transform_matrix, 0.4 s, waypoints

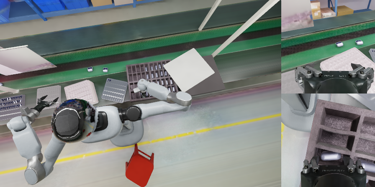R 220 -326 45, -3 2 -100, 99 17 -2, 65. L 301 468 279, 75 -29 -59, -37 -93 -1, 102. Camera -56 -256 1221, 24 -5 -97, -19 -98 0
right matrix: -0.166 0.986 -0.028 0.220 0.986 0.167 0.025 -0.326 0.029 -0.023 -0.999 0.045; gripper: 0.065
left matrix: 0.547 -0.366 0.753 0.301 -0.221 -0.931 -0.292 0.468 0.807 -0.007 -0.590 0.279; gripper: 0.102

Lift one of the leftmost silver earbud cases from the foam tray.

right matrix: -0.167 0.986 -0.027 0.219 0.985 0.168 0.029 -0.326 0.033 -0.022 -0.999 0.040; gripper: 0.056
